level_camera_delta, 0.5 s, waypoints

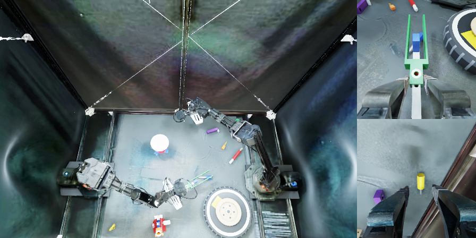R 135 1181 576, 8 100 2, -29 1 96, 33. L 56 1164 161, 70 61 39, 49 0 -87, 19. Camera 1238, 2 90 44, 100 -2 0

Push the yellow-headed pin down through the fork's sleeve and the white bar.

R507543506500499500499 L500500500500500500481
